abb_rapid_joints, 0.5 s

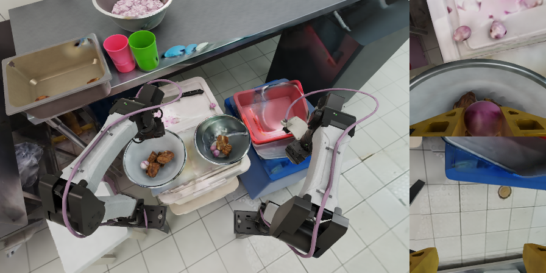R joints -22 73 70 -77 4 -58, 211 -330 182, 15 -13 -98, 56 -80 19, 60. L joints -16 75 65 -65 -11 -30, 265 186 157, 30 11 -95, 27 -96 -2, 24. Camera -100 -28 840, 46 3 -88, 6 -100 0
T_ROB_R: MoveAbsJ [-22.3,72.7,70.5,-76.9,3.8,-58.1], vmax, fine, tool0;
T_ROB_R: g_MoveTo 60.3;
T_ROB_L: MoveAbsJ [-15.9,75.3,65.2,-64.6,-10.8,-30.3], vmax, fine, tool0;
T_ROB_L: g_MoveTo 23.9;

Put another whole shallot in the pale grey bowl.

T_ROB_R: g_MoveTo 59.8;
T_ROB_L: MoveAbsJ [-18.3,70.5,43.3,-44.7,-14.3,-36.3], vmax, fine, tool0;
T_ROB_L: g_MoveTo 0.0;
